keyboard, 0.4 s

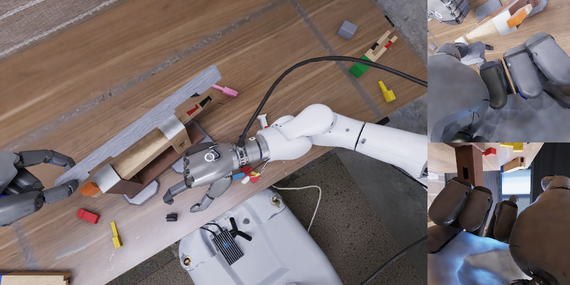R -71 632 -6, -51 53 -68, 85 40 -33, 44, tips -25 -137 238, -22 -186 238, -4 -138 138, 19 -142 130, 32 -145 124. L -214 422 36, 74 68 -2, -48 54 69, 10, tips -43 156 224, -42 172 225, -18 138 131, 4 142 127, 22 145 123. Camera 768, 0 98 21, 100 0 0

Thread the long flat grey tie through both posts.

R> s1 z3 L> a51 f35 w13 i1 j4 x10
